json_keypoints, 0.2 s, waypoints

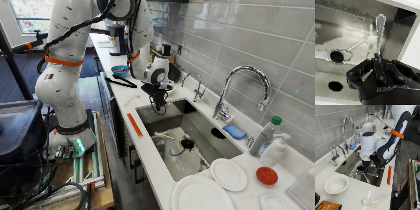R 465 149 185, -1 0 -100, -27 96 0, 9. Camera 132 -616 787, 32 76 -57, 93 -36 5
{"arm": {"points": [465.9, 148.9, 305.1, 468.5, 134.6, 185.1, 460.8, 162.9, 185.1]}}

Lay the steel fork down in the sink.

{"arm": {"points": [473.9, 140.9, 271.2, 476.3, 130.5, 151.2, 471.0, 150.2, 151.1]}}
